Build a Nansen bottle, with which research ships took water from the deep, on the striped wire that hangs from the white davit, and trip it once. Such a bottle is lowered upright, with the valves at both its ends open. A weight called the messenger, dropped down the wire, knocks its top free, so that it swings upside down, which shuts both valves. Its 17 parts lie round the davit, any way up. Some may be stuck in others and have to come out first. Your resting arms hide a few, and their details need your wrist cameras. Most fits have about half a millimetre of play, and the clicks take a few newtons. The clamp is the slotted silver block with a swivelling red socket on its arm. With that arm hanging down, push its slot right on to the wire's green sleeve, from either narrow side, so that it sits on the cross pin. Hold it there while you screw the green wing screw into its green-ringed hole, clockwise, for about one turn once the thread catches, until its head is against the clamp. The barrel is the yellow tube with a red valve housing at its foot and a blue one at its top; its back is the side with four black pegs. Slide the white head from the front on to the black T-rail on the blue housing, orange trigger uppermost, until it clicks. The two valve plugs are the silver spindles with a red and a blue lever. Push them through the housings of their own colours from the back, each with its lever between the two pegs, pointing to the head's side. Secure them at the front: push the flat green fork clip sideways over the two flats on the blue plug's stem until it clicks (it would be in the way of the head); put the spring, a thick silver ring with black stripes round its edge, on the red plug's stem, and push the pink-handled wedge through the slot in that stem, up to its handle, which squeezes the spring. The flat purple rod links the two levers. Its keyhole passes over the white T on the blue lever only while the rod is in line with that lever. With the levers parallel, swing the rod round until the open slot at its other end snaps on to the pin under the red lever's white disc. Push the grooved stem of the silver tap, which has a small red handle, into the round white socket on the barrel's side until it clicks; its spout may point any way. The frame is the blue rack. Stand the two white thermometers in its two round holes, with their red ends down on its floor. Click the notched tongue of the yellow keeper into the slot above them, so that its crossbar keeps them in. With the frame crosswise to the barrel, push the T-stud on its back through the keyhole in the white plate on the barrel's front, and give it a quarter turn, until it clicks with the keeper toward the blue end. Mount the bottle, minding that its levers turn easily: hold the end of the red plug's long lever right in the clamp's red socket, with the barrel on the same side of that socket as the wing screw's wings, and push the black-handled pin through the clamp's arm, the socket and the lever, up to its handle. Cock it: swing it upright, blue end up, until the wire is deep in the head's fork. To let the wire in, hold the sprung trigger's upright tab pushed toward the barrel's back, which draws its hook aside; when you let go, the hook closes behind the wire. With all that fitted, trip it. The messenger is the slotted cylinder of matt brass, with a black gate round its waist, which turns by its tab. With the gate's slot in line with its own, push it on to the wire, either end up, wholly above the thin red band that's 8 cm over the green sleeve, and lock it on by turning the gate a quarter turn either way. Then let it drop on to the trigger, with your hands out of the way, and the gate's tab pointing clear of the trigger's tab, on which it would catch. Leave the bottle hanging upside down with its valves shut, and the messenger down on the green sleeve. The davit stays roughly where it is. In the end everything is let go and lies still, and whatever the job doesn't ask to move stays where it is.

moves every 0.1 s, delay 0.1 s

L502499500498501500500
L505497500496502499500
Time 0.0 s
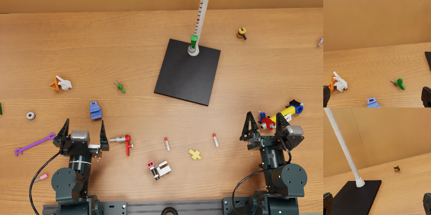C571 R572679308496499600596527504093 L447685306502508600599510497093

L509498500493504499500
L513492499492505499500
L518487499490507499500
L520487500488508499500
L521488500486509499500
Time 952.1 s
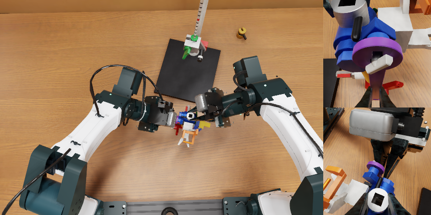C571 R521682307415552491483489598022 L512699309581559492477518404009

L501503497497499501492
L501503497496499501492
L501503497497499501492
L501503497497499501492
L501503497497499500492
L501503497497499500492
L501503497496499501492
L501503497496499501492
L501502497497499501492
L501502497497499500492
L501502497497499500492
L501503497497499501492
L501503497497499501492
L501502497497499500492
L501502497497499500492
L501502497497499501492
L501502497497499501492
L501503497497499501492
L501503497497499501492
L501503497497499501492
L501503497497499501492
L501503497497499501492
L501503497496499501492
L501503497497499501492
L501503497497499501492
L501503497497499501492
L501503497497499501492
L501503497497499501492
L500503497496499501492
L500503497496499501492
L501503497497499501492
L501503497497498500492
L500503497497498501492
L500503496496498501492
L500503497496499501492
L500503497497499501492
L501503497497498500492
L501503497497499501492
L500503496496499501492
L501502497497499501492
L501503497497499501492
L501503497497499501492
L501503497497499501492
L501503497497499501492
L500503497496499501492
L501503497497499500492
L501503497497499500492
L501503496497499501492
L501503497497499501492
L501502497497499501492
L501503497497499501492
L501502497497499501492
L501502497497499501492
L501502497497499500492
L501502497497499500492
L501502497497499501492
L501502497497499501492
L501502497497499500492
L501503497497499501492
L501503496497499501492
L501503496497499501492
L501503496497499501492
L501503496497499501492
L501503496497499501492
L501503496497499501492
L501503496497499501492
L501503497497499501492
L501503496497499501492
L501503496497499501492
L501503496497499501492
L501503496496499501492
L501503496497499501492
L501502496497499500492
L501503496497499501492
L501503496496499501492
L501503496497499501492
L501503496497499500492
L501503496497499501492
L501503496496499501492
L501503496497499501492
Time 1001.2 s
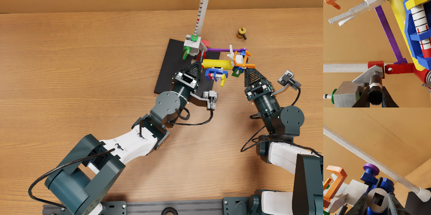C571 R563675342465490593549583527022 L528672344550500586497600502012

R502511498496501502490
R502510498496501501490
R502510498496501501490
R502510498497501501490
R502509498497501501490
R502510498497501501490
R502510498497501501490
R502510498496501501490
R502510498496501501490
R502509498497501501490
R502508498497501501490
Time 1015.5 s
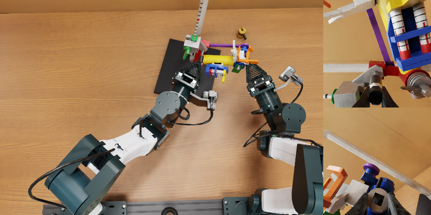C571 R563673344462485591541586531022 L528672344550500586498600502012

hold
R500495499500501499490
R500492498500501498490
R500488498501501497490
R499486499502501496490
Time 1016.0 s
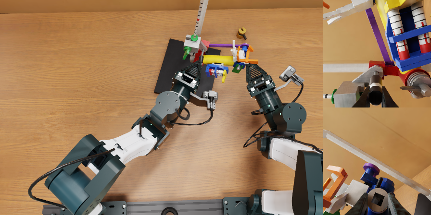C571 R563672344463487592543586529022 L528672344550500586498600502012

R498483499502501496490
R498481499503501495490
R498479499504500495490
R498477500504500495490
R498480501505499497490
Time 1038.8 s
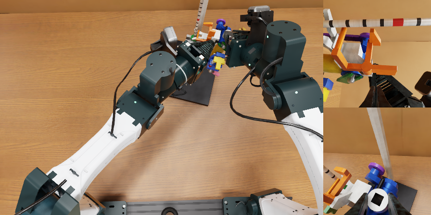C571 R543644349468545583594521525022 L533643342572509568510401502004

R504499502499501503490 L499488506504500499500
R505498502499501503490 L499488506504500499500
R504499502499501503490 L498488506504500499500
R504498502499501503490 L498488506504500499500
R504498502499501503490 L498488506504500499500
R504498502499501503490 L498488506503500499500
R504498502500501503490 L498488506503500499500
R504499502500501503490 L499489505503501499500
R504499501500502503490 L500492505
R504499501500502503490 L500493504
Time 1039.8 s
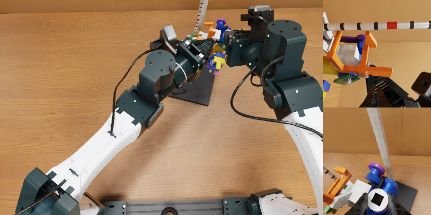C571 R543644349467545583594522525022 L532642342572508569509400501004

R504499501500502503490 L500492504
R504499501500502503490 L500492504
R504499501500502503490 L500492503
R504499501500502503490 L500492503
R503499501 L500492503
R502499501 L500492504
L500492503
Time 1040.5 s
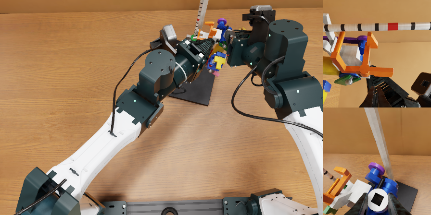C571 R543644350467545583594523524022 L532642343572508569509400502004

L500492503
L502492505503501500500
L505492507503502500500
L506492508503502501500
L506492508503502501500
L507492507504502502500
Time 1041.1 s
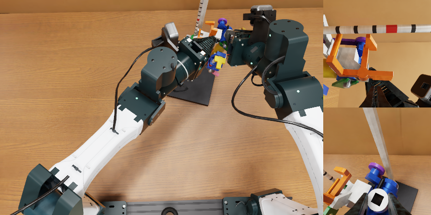C571 R544644350468545583594524524022 L534642344573507568509400501004

L506494506504502503500
L505496505503502503500
L503497503503502502500
L503496502502502502500
L502496502502502502500
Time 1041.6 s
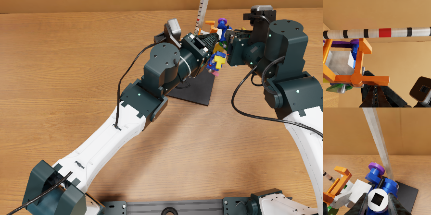C571 R544644350468545583594524524022 L535641345573507568510400500004

L502496502503502501500
L502496502503502501500
L502497502503502501500
L502497502503502501500
L501497502503501501500
L501496502503501501500
L501496502503501501500
L501496502503501501500
L501496502503501501500
L501496502503501501500
L501496502
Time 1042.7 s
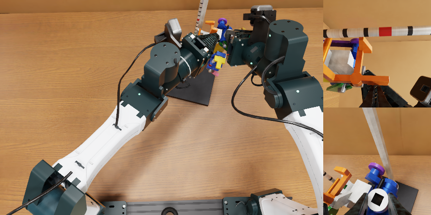C571 R544644350468545583594524524022 L535641345573508568511401500004

L501496502
L500496501
L499497501
L499498501
L499498501
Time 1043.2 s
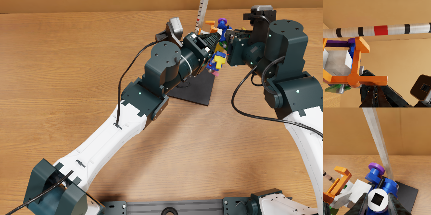C571 R544644350468545583594524524022 L536641345574507567511401498004

L499498501
L499498501
L499498501
L499498501
L499499501
L499499501
hold
L498501504
L498502507499499501500
L498503509
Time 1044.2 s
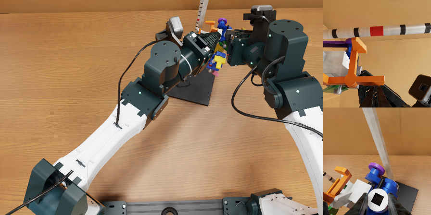C571 R544644350468545584594524524022 L536640346574506566511401497004

L497504510
L497506510498499502500
L497507509498499503500
L498507506498499502500
L497509505498498502500
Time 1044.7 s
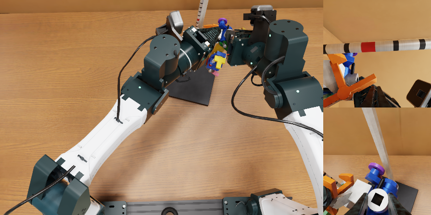C571 R544644350468545584594524523022 L536639348575506566511401497004

L497510505497498502500
L497510505497498502500
L497510505497498502500
L497510505497498502500
L497510504497498502500
L497510504498498502500
L497510504498498502500
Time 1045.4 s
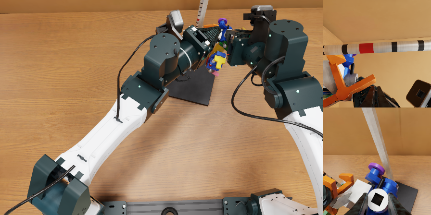C571 R544644350468545584594524523022 L536639348575506565511401497004

L497510504498498502500
L497510504498498502500
L497510504498498502500
L497510504498498502500
L497510504498498501500
L497510504498498501500
L497510504498498501500
L497510504498498501500
L497510504498498501500
L497510504498498501500
L498510504498498501500
L498509504498498501500
R497500499500499497490 L494510502497498499500
R493500499500499495490 L491510501497498498500
R492499500499499494490 L489510502496498497500
R492499501499499494490 L489510503495498496500
R493498502499499493490 L489510504495497496500
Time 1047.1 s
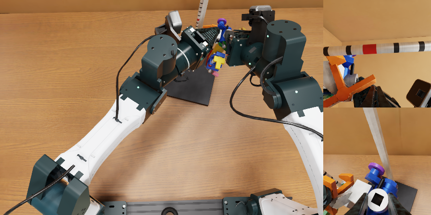C571 R543644349470545584595522523022 L535639348577504564509400496004

R491499503499499493490 L487511505494497496500
R491500504499499493490 L486512506494496496500
R491500504498499493490 L486512506494496496500
R492500504498499493490 L487512507494496496500
R492500504498499494490 L487512508494496497500
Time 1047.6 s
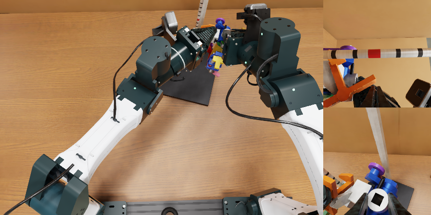C571 R541644350472548583596517522022 L533639348577500564503400498004

R492501504498499494490 L487512508494496497500
R491501504498499493490 L486513508494496496500
R492501504499499494490 L488512508495495497500
R494501503499499495490 L489513507495495499500
R495501503499499496490 L491512507495495500500
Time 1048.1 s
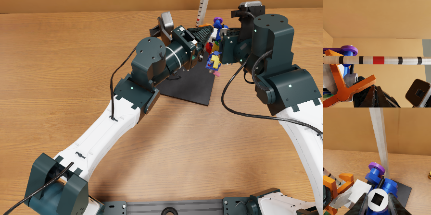C571 R540643350474549583597514522022 L532639349578498563498400499004

R495501503499499497490 L491512506495495500500
R495501503499498497490 L491512506495495500500
R495501503499498497490 L491512506496495500500
R494501502499498497490 L491512506496495500500
R494501502499498497490 L491512506496495501500
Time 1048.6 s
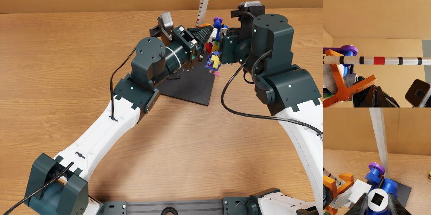C571 R540643350474550583597514522022 L532639349578498563498400499004

R494501502499498497490 L491512507496495501500
R494501502499498497490 L491512506496495501500
R492502502499498496490 L490512506495495500500
R491502503498498496490 L489512506495495499500
R491502504498499495490 L487512506494495499500
R491503504498499495490 L486512506494495498500
R493502503498499496490 L488511506495495499500
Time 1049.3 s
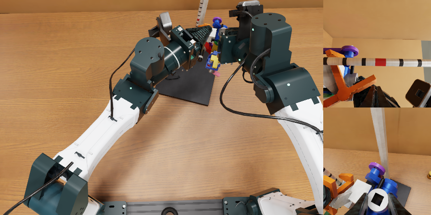C571 R539644351475551583597512522022 L530639349577498563497400501004

R494502503498499496490 L490511505496496499500
R494501503499499497490 L491510505496496500500
R494501502499499497490 L492510505496496500500
R495502502499499497490 L492510505496496500500
R495502502499499497490 L492510505496495500500
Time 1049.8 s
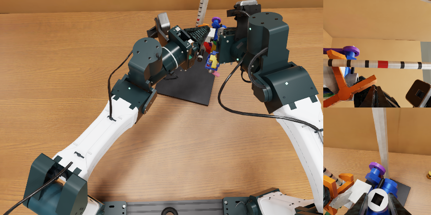C571 R539644351476551582597511522022 L530640349577498563496400501004

R495502502499499497490 L492510504496495500500
R495502502499499497490 L492510505496495500500
R495502503498499497490 L493510504496495500500
R494502503498499497490 L493510503496496500500
R495502503 L495510499496496501500
R496502502 L496510495496496501500
R496503502 L496509491496497501500
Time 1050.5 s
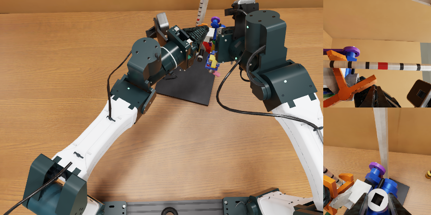C571 R538644351476552582597509522022 L529640349577498564496400502004

R497502502 L497507489496497500500
R497502502 L498504488497498500500
R497502502 L500501486
R497502502 L501499484
R497502502 L502496482
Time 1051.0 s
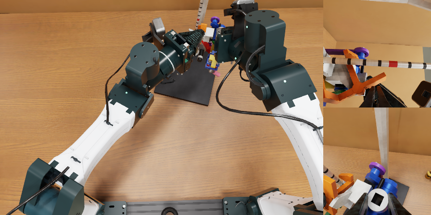C571 R538643351477553582597508522022 L526643349574501567498400504004

R498502502 L503494484
R498503502 L504492485
R498503501 L505492486501502498500
R498503501 L505492486501502498500
R498503501 L505491487501502498500
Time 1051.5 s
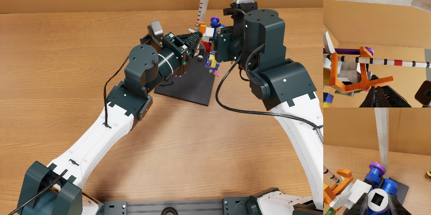C571 R538643351477553582597508522022 L526644348573502568498400505004

R498503501 L505491487501502498500
R498503501 L505491487501502498500
R498503501 L505491487501502498500
R498503501 L505491487501502498500
R498503501 L506491487501502498500
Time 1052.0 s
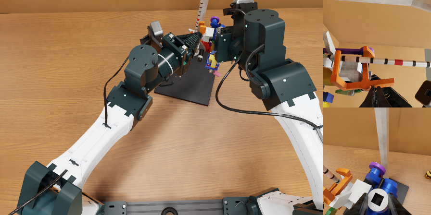C571 R538643351477553582597508522022 L525644348573502568498400506004

R498503501 L505490488501502498500
R498503501 L505490490501503498500
R498503501 L504489490501503498500
R498503501 L504489490501503498500
R498503501 L504489490502503498500
R498503501 L504489490502503498500
R498503501 L504489490502503498500
R498503501 L504489490502503498500
R498503501 L504489490502503498500
R498503501 L504489490502503498500
R498502501 L504488491502503498500
R498503501 L504488491502503498500
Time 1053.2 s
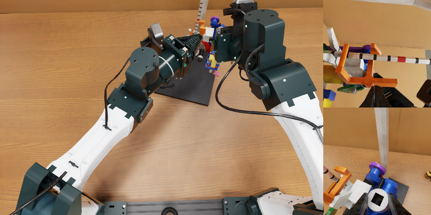C571 R538643351477553582597508522022 L526644347573503568498400506004

R498502501 L504489492502503498500
R498502501 L504490492502503498500
R498503501 L504490492502503498500
R504495499501501501490 L504491492501503498500
R509488496502502501490 L504490493502503498500
R508490497502502501524 L504490493502503498500
R507491497502502501524 L504490493502503498500
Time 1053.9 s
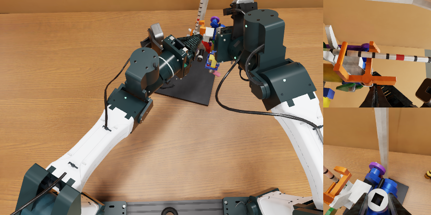C571 R538643351477553582597508522025 L526644347573503568498400506004

R505491496502501501519 L501490492502503498500
R503495493 L499490492502503498500
R502494490 L496490491502503499500
R502493487499498502500 L494489490502503498500
R501491483499498502500 L491491487503503499500
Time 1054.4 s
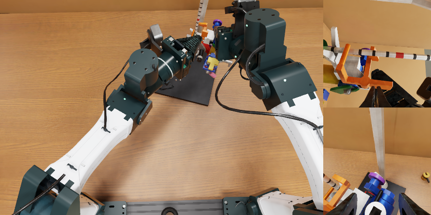C571 R539642352480552583598507520044 L525643345573502568498400506004

R501488479499498502500 L489493487503503501500
R505484478500497503500 L487496489504502504500
R509482478501497503500 L487499491505503507500
R517490480499497502500 L485505494507503511500
R523499481497497502500 L484510498508503515500
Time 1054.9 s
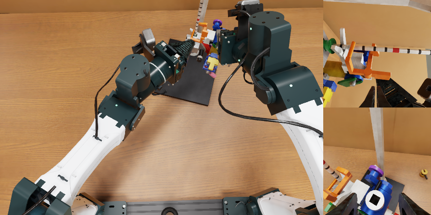C571 R541640347479552583598506520044 L519645343572506569503400505004

R532500487497498501500 L484507501511504519500
R536501490497497501500 L484500503515505521500
R535507499496496501500 L484500503516506522500
R531509507495495501500 L485500502516507521500
R519510507495494501500 L489495500514508516500
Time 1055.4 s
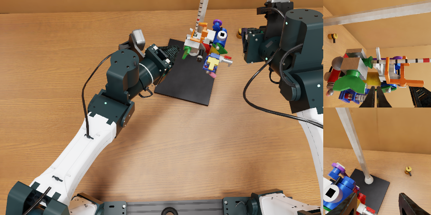C571 R558639349484554583599505515044 L511656345569522569531405500004

R513517514494494500517 L489495500513509516500
R512521517493494500517 L487499499512509517500
R512519515493495500508 L489495500512509515500
R511522517493497500500 L490493499513509514540
R509522520494497499500 L490494499513510514540
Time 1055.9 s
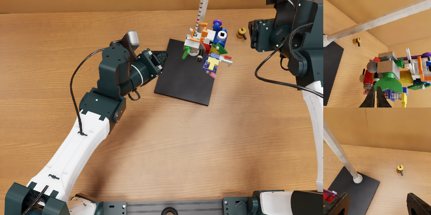C571 R564647359485560579599503517061 L504663345567534566551414493025

R510525524494498499500 L488496499512510514536
R511529525493499499500 L486497498512511515519
R512529525493499499500 L486497497512512515509
R512527523494499499500 L487496497512513514500
R513529521494499499500 L487495496512514514500
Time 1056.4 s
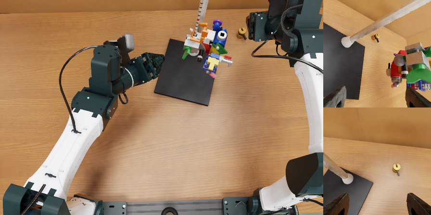C571 R567659372487567573599500517061 L496671344564545562566427484061

R513531520493499500500 L487495496512515513500
R514532519493499500500 L487494496512515513500
R514535518493500500500 L488493496512516512500
R514537516493500500500 L488494495512516512500
R514536515493499500500 L488495496512516511500
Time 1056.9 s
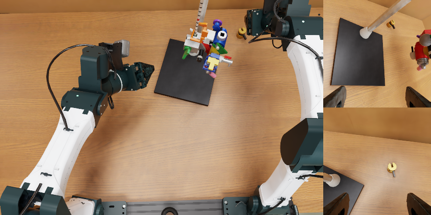C571 R571673382490573567599499517061 L489678341562555555576441473061

R515537514493499500500 L489500493511517510500
R516537513493499500500 L491506490510518510500
R515538511492500500500 L492511487508519509500
R515539510493500500500 L494514486508519509500
R515540509492500500500 L495516486508519508500
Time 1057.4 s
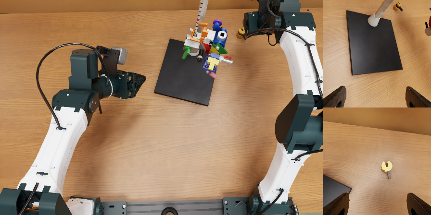C571 R575689390492579561599497517061 L482683336562562549579456457061

R515539508493499500500 L496515487508519508500
R515539507493499501500 L497518486508521508500
R514541506493499501500 L498522485508522508500
R511532504495500502500 L500519487507519506500
R509528502495500502500 L500520485508521506500
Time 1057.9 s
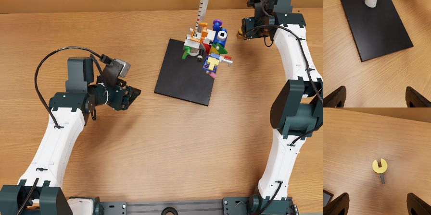C571 R579706395494584555598496517061 L479691331562568540573470438061

R508524503496500502500 L499522482509523506500
R505519503497499502500 L499527478509526506500
R503517500497499503500 L499527477509528505500
R503510498498500503500 L500524476510529504500
R503504497499500503500 L500521477511528503500
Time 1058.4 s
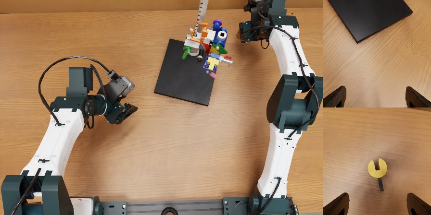C571 R579713397494585553598496518061 L477703322563573527556482419061

R503501496499500503500 L502513483510522500500
R503503495498500503500 L503510486509520498500
R502503494497500503500 L504508486507518497500
R502503494497500503500 L504508486506516497500
R502503494497500503500 L504505488506514496500
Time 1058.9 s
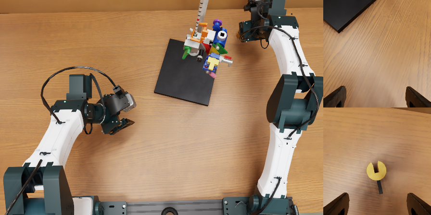C571 R579712398495584554598495518061 L476709316564575519535493407061

R502504493497500503500 L504503490505512495500
R502505493497500504500 L504503491504511495500
R502505493497499504500 L505502491503510495500
R502505493497499504500 L505502491503509495500
R502505493497499504500 L505500494502507494500
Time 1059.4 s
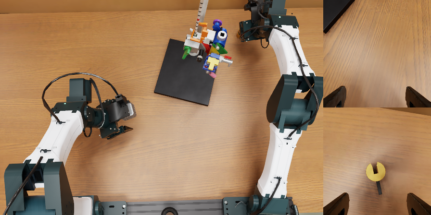C571 R579712398495584554598495518061 L476712312565575515524498403061

R503505492497500504500 L504500495502506494500
R503504492497500504500 L504499495502506494500
R502505493497500503500 L505498495501505494500
R501505493497499503500 L505497497501503494500
R501505493497499503500 L505497498500502493500
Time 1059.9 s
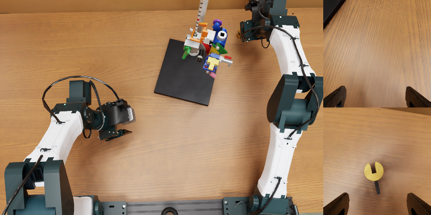C571 R580712398495584554598495517061 L476713311565575513518501402061

R501504493497499503500 L505497498499501493500
R500504493497500503500 L506496499499501493500
R501504493497500504500 L506496499499501494500
R501504493497500504500 L506496499499501494500
R501504493497500503500 L505496500499501494500
R500504493497500503500 L506496499499501494500
R501504493497500504500 L506496500500501494500
R501505493497500504500 L505495500500501494500
R501504493497500503500 L506495499499501494500
R501504493497500503500 L506495499499501494500
R501504493497500504500 L505495500500501494500
R501504493497500504500 L505495500500500494500
R501505493497500503500 L506495500500500494500
R501504493497500503500 L506496499499501494500
R501504493497500504500 L506495500499501494500
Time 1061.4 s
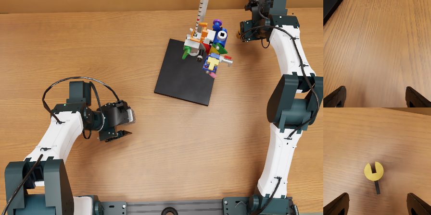C571 R580712398495584554598495517061 L476713310565575512517501401061

R501504493497500504500 L505495500500501494500
R501504493497500503500 L505495501500500494500
R501504493497500503500 L506495501500500494500
R501504493497500504500 L506495500499500494500
R501504493497500504500 L506495500499501494500
R501504493497500503500 L505495500500501494500
R501504493497500503500 L505495501500501494500
R500508492498498505495 L506495501500501494500
R499511491499497506495 L506495501500500494500
R498525494501495506500 L505495501500500494500
R498532495502494506500 L505495500499501494500
R497526494500495506500 L506495500499501494500
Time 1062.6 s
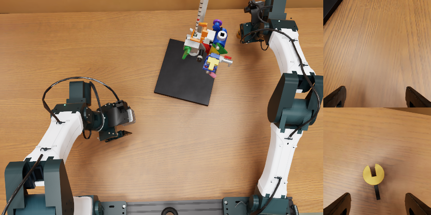C571 R580717400492581559598495520057 L476713310565575512517501401061

R494518498500496505500 L506495501500501494500
R492512506501496504500 L505494501500500494500
R493512503500496504500 L505494501500500494500
R492515503499497504500 L506495501500500494500
R492512505499498503500 L506495501500501494500
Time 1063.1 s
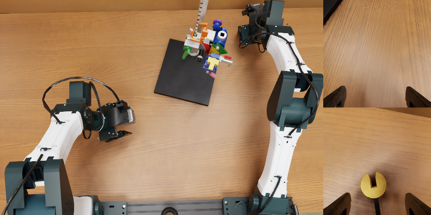C571 R580721402490579560597496522057 L476713310565575512517501401061

R492509505499499503500 L505495500499501494500
R493510503499499503500 L505495500500501494500
R493510501498499503500 L505494501500500494500
R493510501498499503500 L506494501500500494500
R493510501498499503500 L506495500500500494500
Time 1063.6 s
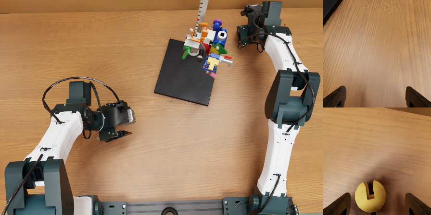C571 R580724405490579561597496522057 L476713310565575512517501401061

R493510501498499503500 L505495500500501494500
R493509501498498503500 L505495500499501494500
R493507499498498503500 L506494501500501494500
R493505497498498503500 L505494502500500494500
R493504496498499503500 L505494502500500494500
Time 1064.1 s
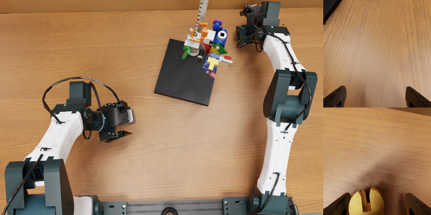C571 R580726406490579561597496522057 L476713310565575512517501401061

R493504496498499503500 L505494501500500494500
R493504496498499503500 L506494501500501494500
R493504496498498503500 L505494501500501494500
R493504496498498503500 L505494501500500494500
R493504496498498503500 L505494502500500494500
R493504496498498503500 L505494501500500494500
R493504496498498503500 L505494501500501494500
R494504496498499502500 L506494501500501494500
R495503497 L505494502500500494500
R497503498 L505494502500500494500
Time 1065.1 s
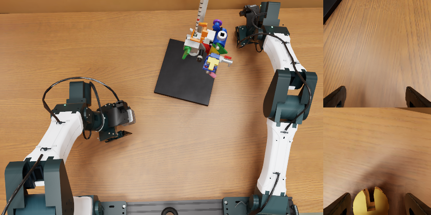C571 R579727406488579560597497523057 L476713310565575512517501401061

R497503498 L505494501500500494500
R498503498 L505494501500500494500
R498503498 L505494501500501494500
R498503498 L506494501500501494500
R498503498 L505494502500500494500
R498503498 L505494502500500494500
R498503498 L505494501500500494500
R498503498 L505494501500501494500
R499502498 L505494501500501494500
R500502498 L505494502500500494500
R500502498 L506494502500500494500
